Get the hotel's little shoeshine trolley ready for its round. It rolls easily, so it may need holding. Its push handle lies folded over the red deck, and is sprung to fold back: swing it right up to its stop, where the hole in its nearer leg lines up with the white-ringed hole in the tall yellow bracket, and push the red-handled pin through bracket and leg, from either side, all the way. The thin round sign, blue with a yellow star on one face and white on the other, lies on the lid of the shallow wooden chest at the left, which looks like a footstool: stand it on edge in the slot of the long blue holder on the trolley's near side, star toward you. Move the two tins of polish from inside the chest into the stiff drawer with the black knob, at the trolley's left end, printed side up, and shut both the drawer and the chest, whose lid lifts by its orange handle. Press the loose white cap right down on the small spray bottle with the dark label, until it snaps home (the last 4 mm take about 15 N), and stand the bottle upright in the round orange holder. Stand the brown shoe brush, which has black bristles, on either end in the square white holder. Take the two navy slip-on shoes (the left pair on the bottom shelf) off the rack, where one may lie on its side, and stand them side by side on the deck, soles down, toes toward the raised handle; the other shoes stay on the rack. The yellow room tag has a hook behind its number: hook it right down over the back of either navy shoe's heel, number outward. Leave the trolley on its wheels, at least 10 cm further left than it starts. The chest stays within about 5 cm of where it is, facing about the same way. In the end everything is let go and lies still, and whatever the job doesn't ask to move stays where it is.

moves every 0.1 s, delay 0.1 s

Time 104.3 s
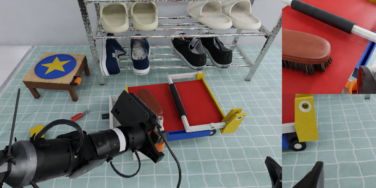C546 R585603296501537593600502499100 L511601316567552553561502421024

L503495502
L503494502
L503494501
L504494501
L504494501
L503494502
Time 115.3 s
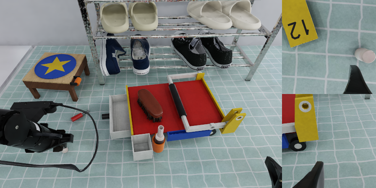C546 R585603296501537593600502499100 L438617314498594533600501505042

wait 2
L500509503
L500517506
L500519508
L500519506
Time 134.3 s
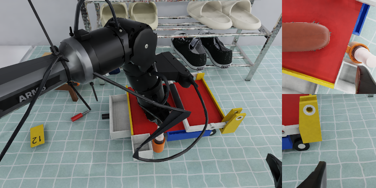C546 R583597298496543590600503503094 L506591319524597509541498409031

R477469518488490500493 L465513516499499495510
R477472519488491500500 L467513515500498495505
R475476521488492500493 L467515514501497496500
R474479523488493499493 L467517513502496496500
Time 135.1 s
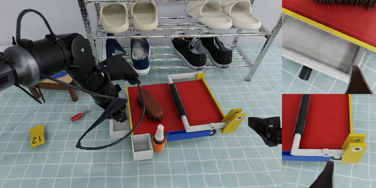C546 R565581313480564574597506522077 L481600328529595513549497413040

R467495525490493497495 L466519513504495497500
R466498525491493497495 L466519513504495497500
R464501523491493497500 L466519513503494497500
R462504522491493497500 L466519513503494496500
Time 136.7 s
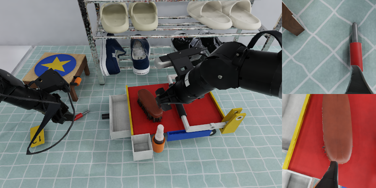C546 R517595335478588542590502544073 L438619343533589533567502426040

R485510502498498497500 L494510501
R489507501498499498500 L495510500
R490506500 L497509499
R492505500499499498500 L498507499
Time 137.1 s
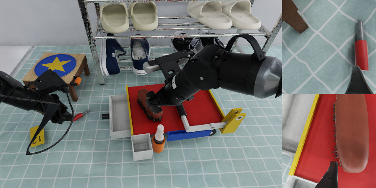C546 R513598336479589540589501545073 L437620344533589533568503426040

R492505500 L499507500
R493505500499499498500 L499507500
R493505500499499498500 L499507499
R494504500 L499506500
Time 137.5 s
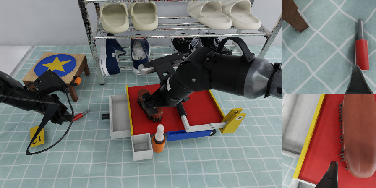C546 R511599336479590539589501546073 L437621344533589533568502426040

R496503500 L499506500
R498501500 L499506500
L499506500
L499506500
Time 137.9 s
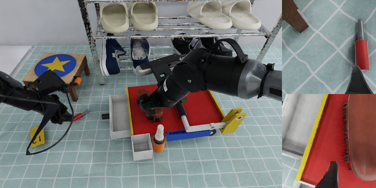C546 R510600336479590538589501546073 L437621344533589533568502427040

L499505499
L499504499
L500503499
L500503498
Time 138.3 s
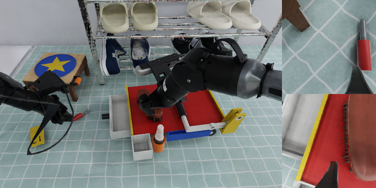C546 R510600336480590538589500546073 L436621344533588533568502427040

L500502498
L500502498
L500502498
L500502498
L500502498
L501502498
L501502498
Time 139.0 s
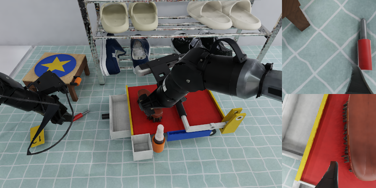C546 R510600336480590538589500546073 L436622344533588533568502427040

hold
hold
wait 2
R498509505500499500500
R496516509
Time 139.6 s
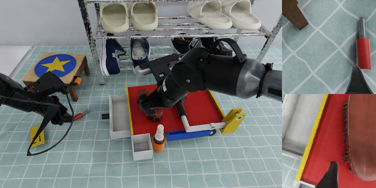C546 R510601336480590538589500546073 L436622343533589533569501427040

R495518511
R494515511
R495511511
R496508510
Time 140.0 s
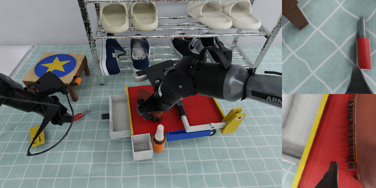C546 R508607338481591537588499547073 L436622343533589533569501427040

R497506510
R498504509
R498504509
R498504509
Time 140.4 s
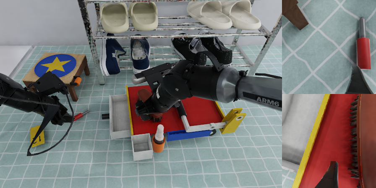C546 R507610339481591537588500547073 L436622343533589533569501427040

R498504509
R499503508
R500501507
R500499506
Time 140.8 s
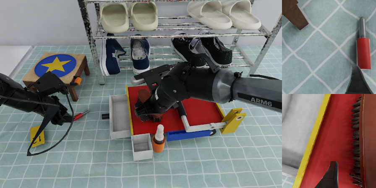C546 R506612340481591537588500547073 L436622343533589533569501427040

R500498506
R501499505502499501460
R501499505501499501460
R501498505501500501460
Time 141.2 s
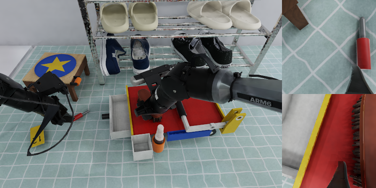C546 R506612340481591537588499548042 L436622343533589533569501427040

R500499505501500501460
R500499504501500502460
R501499504501500502460
R501499504
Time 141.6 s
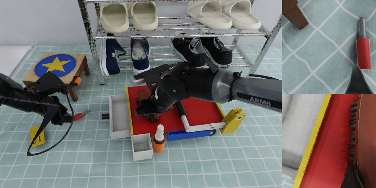C546 R506612340481591537588499548042 L436622343533589533569501427040

R501499504
R501499504
R501499504
R500499503
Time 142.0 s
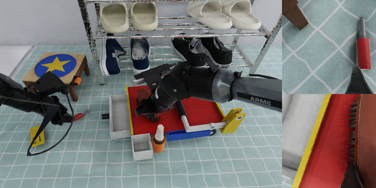C546 R507612341480591537588500548042 L436622343533589533569501427040

hold
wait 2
R500486499
R501472499
R502458498501499499490
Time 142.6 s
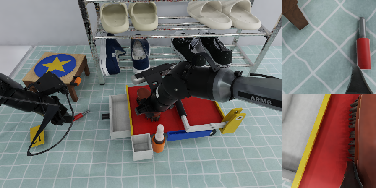C546 R507610341480591537588500548042 L436622343533589533569501427040

R502446497502497498490
R502448494505492494490
R502456490507488491490
R502463488509484488490
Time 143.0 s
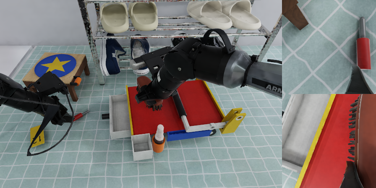C546 R507596341481590539585495553042 L436622343533589533569501427040

R502466487510482486490
R503466487511482486490
R503465487511482486490
R503465488511482486490
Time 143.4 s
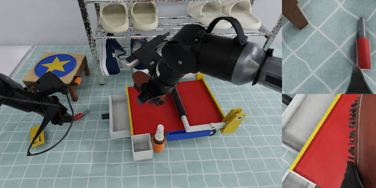C546 R507587337486588544570477568042 L436622343533589533569501427040

R503466488511482486490
R502474489510483485490
R501480490509484484490
R500488491509484483490
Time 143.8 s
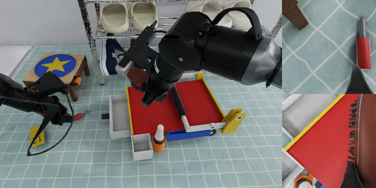C546 R507580334489586550550461577042 L436622343533589533569501427040

R500492491508484482490
R500496492508485482490
R500498493508485481490
R499499493508485481490
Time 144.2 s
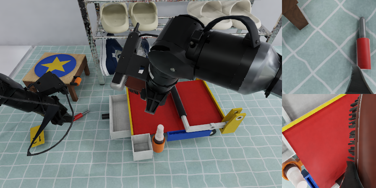C546 R507579332495583556526447581042 L436622343533589533569501427040

R499501493508485481490
R500502492507486480490
R501503492507486480490
R501503492507486480490
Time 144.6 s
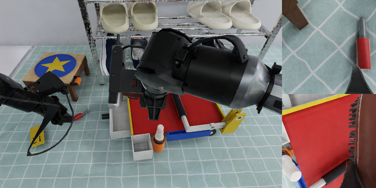C546 R505579330499578562500438578042 L436622343533589533569501427040

R501503492508486480490
R501503492508486480490
R501503492508486480490
R501502493508486480490
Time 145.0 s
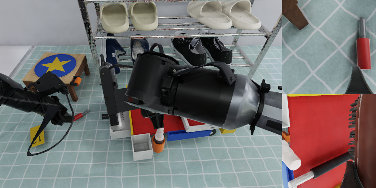C546 R504581327502573568474435571042 L436622343533589533569501427040

R501502493508486480490
R501502493508486480490
R501502493508486480490
R500501493508486480490
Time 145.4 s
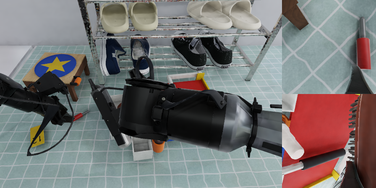C546 R503582325504567574449438559042 L436622343533589533569501427040

R500501493509486480490
R499500493509486480490
R499500493509486480490
R498500493509485481490
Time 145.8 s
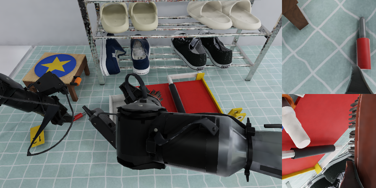C546 R503583323503561579428447544042 L436622343533589533569501427040

R498500493509485481490
R497500493509485481490
R497498493509485482490
R497497493509484482490
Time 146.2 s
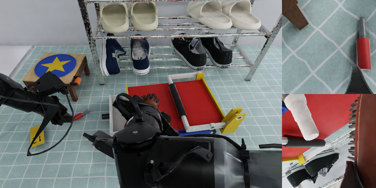C546 R502585321501555584412461527042 L436622343533589533569501427040

R497497493509484482490
R497495493509484483490
R497494493510485483490
R497494493510485483490
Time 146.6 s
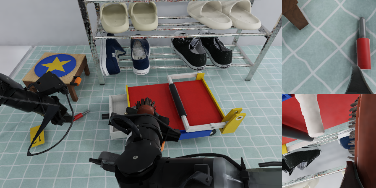C546 R500587318494548587402481504042 L436622343533589533569501427040

R496494493510484483490
R497496493508486485490
R497497494508488488490
R498499496506493493490
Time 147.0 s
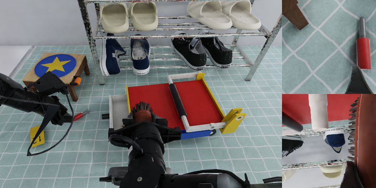C546 R499588316489545589401496490042 L436622343533589533569501427040

R499500498505496496490
R500500499504499498490
R501501499503499499490
R501502499
